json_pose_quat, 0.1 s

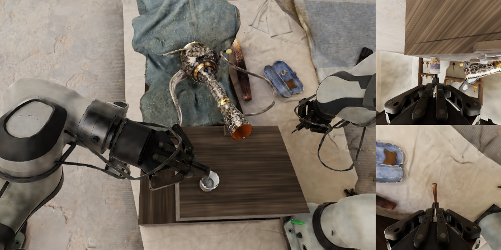R 312 -466 88, -8 14 -99, -85 -53 -1, 7. L 103 -79 393, -36 -92 -14, 93 -36 -4, 6. Camera -1 -2 885, 37 -10 -92, -4 -100 9
{"right": {"position": [0.312, -0.466, 0.088], "rotation": [0.043, -0.871, 0.484, 0.069], "gripper": 0.007}, "left": {"position": [0.103, -0.079, 0.393], "rotation": [0.358, 0.615, 0.441, -0.548], "gripper": 0.006}}

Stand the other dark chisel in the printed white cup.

{"right": {"position": [0.310, -0.468, 0.149], "rotation": [0.005, -0.921, 0.390, 0.014], "gripper": 0.000}, "left": {"gripper": 0.000}}
